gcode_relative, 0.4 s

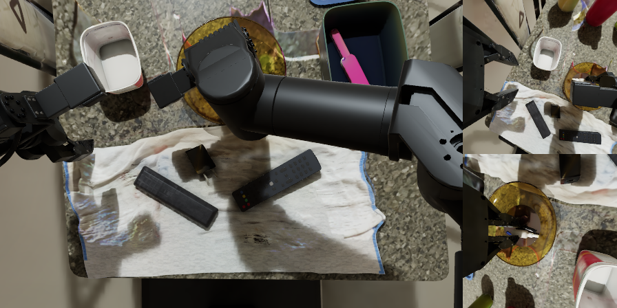R 499 0 25, 18 -9 -98, 88 47 12, 22. L 361 258 138, 12 -9 -99, -86 -50 -6, 67. Camera 287 -3 857, 4 0 -100, 1 -100 0

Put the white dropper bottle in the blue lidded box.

T1 G91 G1 X-0.4 Y-0.2 Z12.6 A0.0 B0.0 C0.0 S8.4
